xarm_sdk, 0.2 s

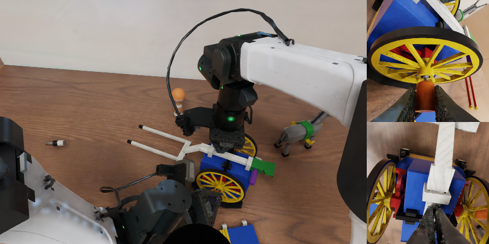R 331 -65 130, 1 0 -100, 100 -4 1, 0. L 228 -52 82, 63 -66 -42, -21 -66 72, 18. Camera -25 2 567, 70 4 -71, 9 -100 3
right.set_servo_cartesian([331.1, -65.5, 129.8, 179.4, -0.2, 87.6])
right.set_gripper_position(0)
left.set_servo_cartesian([228.2, -51.7, 82.2, 120.3, -33.4, 25.9])
left.set_gripper_position(163)

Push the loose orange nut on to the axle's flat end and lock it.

right.set_servo_cartesian([321.3, -70.2, 116.8, 181.4, 1.0, 87.6])
left.set_servo_cartesian([239.7, -51.1, 87.1, 119.4, -34.0, 28.4])
left.set_gripper_position(111)
